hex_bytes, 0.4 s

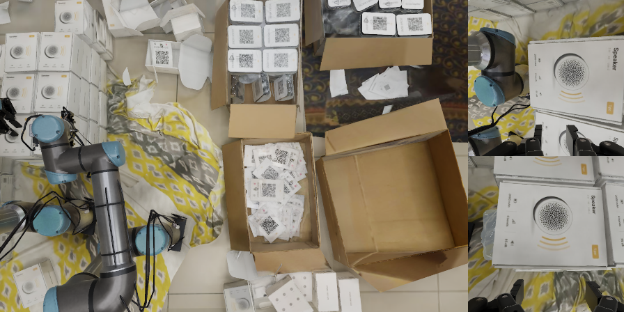R -586 1181 200, -25 96 12, 3 -12 99, 73. L -749 1117 203, 17 87 -46, 2 46 89, 31. Camera 1529, 0 100 10, 100 0 0

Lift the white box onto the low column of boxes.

8038057C980080080029B80A7F47ED800800800A65
